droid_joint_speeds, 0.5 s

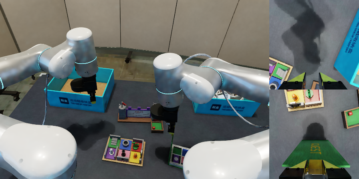R joints -111 77 7 130 -80 1 66, 544 -167 211, -4 -17 -98, 98 -20 0, 24. L joints 102 79 0 112 79 10 128, 683 234 221, 0 0 -100, 95 32 0, 22. Camera 15 -3 911, 75 3 -66, 7 -100 4

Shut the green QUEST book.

[0.08, 0.23, -0.04, 0.07, -0.04, 0.02, -0.16, 0.76, 0.00, 0.00, 0.00, 0.00, 0.00, 0.00, 0.00, 0.75]
